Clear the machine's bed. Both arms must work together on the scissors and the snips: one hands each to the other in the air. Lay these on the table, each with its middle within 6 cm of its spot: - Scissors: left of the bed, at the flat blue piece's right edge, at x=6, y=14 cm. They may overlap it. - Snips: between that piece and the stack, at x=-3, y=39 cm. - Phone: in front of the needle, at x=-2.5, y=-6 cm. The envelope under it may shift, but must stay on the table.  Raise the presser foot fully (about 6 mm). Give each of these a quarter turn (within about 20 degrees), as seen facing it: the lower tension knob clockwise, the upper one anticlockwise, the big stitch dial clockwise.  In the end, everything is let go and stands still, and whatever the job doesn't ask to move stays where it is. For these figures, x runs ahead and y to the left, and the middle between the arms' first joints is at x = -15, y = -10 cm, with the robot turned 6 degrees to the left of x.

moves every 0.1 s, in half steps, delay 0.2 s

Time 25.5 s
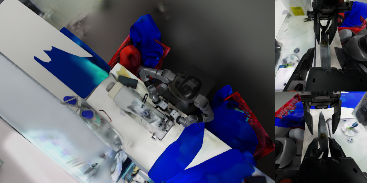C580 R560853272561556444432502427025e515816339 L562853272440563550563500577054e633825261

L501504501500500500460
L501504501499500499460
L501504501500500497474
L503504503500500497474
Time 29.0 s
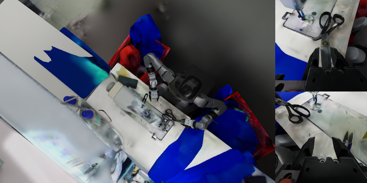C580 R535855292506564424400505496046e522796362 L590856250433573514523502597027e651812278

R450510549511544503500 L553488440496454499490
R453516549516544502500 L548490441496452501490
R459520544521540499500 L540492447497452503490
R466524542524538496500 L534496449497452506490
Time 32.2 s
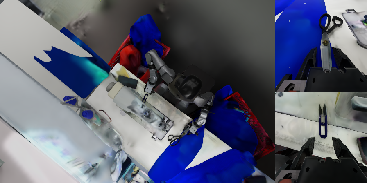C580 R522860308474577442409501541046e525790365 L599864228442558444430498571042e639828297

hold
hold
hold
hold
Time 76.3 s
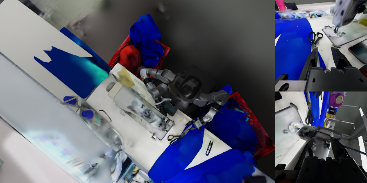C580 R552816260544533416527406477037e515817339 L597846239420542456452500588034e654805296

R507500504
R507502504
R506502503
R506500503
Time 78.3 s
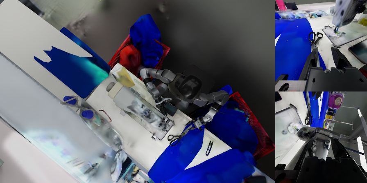C580 R553816260545532417527406479037e515817339 L597846239420542456452500588034e654805296

done
